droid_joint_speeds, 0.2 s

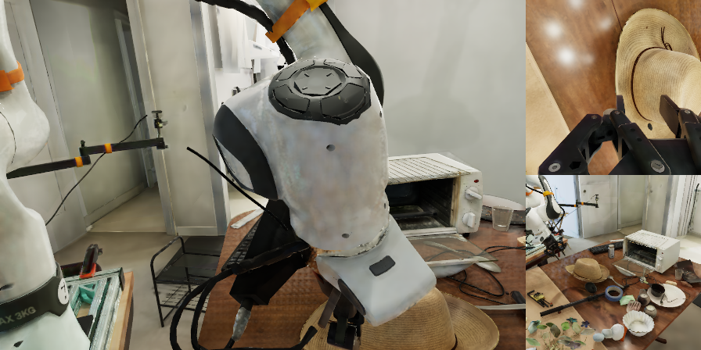R joints -8 7 -17 -146 58 147 -37, 432 -138 172, 27 34 -90, 57 70 44, 45. Camera 241 -475 489, 23 93 -28, 96 -26 -8

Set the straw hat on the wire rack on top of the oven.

[-0.02, 0.21, 0.05, 0.06, 0.34, 0.04, -0.32, 0.49]
